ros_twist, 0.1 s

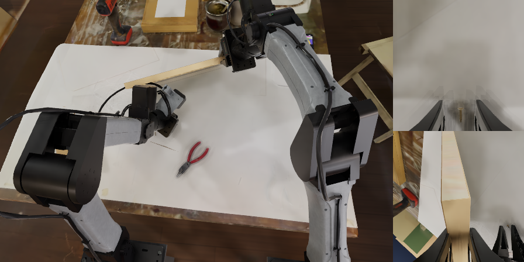R 515 16 179, 38 48 -79, -77 -31 -56, 17. L 417 174 16, 62 -21 -75, -50 -85 -17, 27. Camera 5 -3 721, 45 11 -88, 11 -99 -7

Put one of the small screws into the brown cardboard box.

right_twist: {linear: {x: 0.000, y: 0.000, z: 0.000}, angular: {x: 0.00, y: 0.00, z: 0.00}}
right_gripper: {position: 0.014}
left_twist: {linear: {x: 0.003, y: -0.006, z: 0.000}, angular: {x: 0.00, y: 0.00, z: 0.00}}
left_gripper: {position: 0.027}
